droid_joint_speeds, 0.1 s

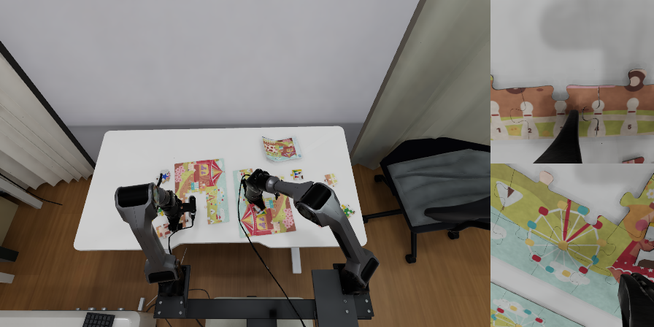R joints 48 131 -89 -2 44 105, 306 29 55, 8 9 -99, -83 -55 -11, 0. L joints 7 111 -35 1 16 89, 238 335 18, 0 1 -100, -99 -13 0, 70. Camera -142 33 1144, 50 2 -87, -1 -100 -2

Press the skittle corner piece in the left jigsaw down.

[0.02, 0.17, -0.31, -0.02, -0.15, -0.33, 1.00, -0.09, -0.01, 0.00, 0.01, 0.03, -0.10, 0.30]
